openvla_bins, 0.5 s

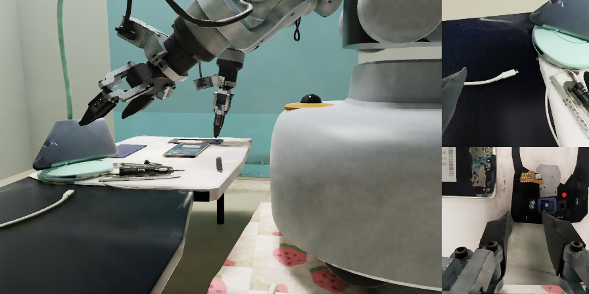R -11 -37 958, -17 96 21, 15 -18 97, 28. L -171 -39 527, -76 56 35, 31 -16 94, 92. Camera 169, -1 -98 -18

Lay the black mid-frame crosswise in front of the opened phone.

116 126 141 127 128 128 74 128 128 128 128 128 128 255
